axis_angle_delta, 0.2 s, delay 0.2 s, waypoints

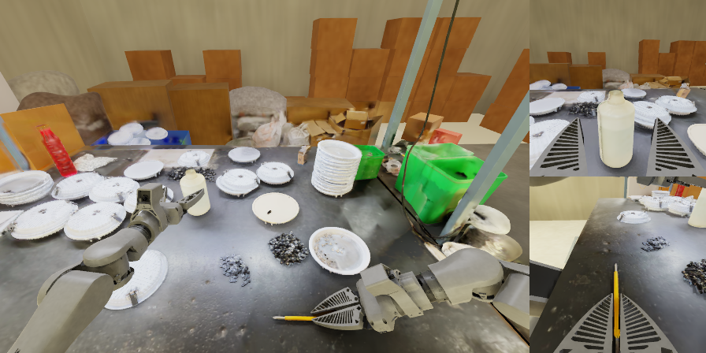R 137 -101 19, 4 81 -58, 100 -5 0, 8. L 470 302 156, 98 -8 -20, -8 -100 1, 119. Base. Camera -119 25 586, 84 0 -54, 0 -100 -1

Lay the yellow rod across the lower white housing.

right position: 0.5 0.0 4.5; rotation: 0.97 -0.13 0.21 0.4; gripper: 0.0
left position: 0.1 0.0 0.1; rotation: -0.37 0.93 0.05 0.4; gripper: 12.0
base: -0.1 0.0 0.0
